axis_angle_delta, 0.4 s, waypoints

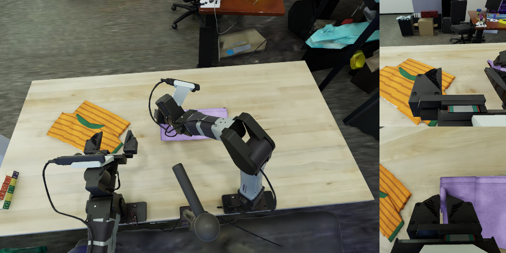R 393 73 70, 64 36 -68, 5 -90 -43, 12. L 264 243 166, 100 -2 -4, -2 -100 -2, 93. Camera -112 -20 851, 48 -3 -87, -8 -100 -1

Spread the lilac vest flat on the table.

right position: 0.3 -0.1 -2.7; rotation: -0.98 -0.05 -0.18 17.6; gripper: 0.0
left position: 0.0 0.0 0.0; rotation: -0.21 -0.96 -0.20 0.1
